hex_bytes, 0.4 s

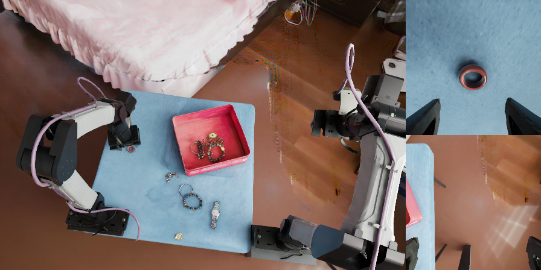R 371 597 342, 7 88 47, 99 -1 -13, 90. L -260 863 398, 0 100 -4, 97 1 24, 55. Camera 908, 2 89 46, 100 -2 0

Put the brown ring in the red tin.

8008008008008008000008027FB7FE800800800628
